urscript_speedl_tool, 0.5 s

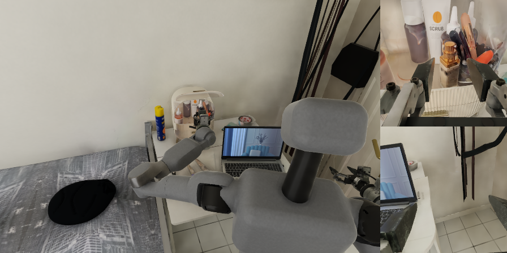R 714 830 727, -6 29 95, 100 3 5, 88. L 65 803 1107, -4 26 96, 100 0 4, 40. Camera 1046, 0 62 78, 100 0 0

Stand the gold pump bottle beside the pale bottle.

speedl(in_tool([0.000, 0.000, 0.000, 0.00, 0.00, 0.00]), a=5) # right
rq_move(0) # right
speedl(in_tool([0.002, 0.002, 0.056, 0.00, 0.00, 0.00]), a=5) # left
rq_move(172) # left
